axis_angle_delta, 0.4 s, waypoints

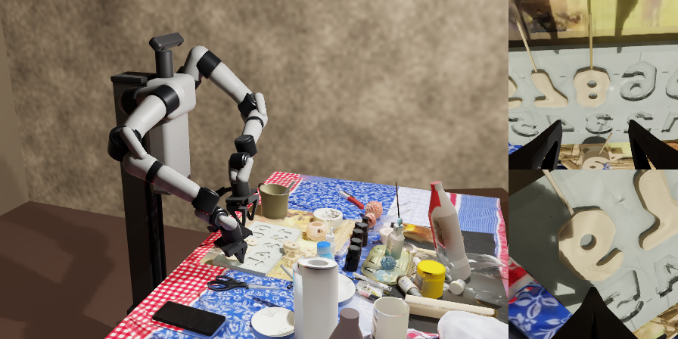R 384 -339 25, 17 26 -95, 53 79 31, 0. L 353 -201 88, 18 -2 -98, 15 99 1, 55. Camera 883 -1672 832, -30 89 -34, 95 32 0

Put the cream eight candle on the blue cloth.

right position: -0.3 -0.1 -0.5; rotation: -0.55 0.38 -0.75 0.5
left position: -0.1 -0.2 -0.8; rotation: -0.71 -0.41 0.57 0.8; gripper: 5.6
